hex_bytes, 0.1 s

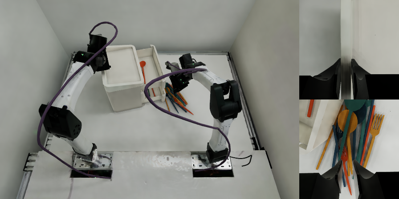R 159 872 567, -38 90 22, 75 15 64, 17. L -239 688 591, -18 70 69, 97 0 24, 15. Camera 950, 0 87 50, 100 0 0

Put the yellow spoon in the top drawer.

7F8802813800800800D1A800800800800800800FFF
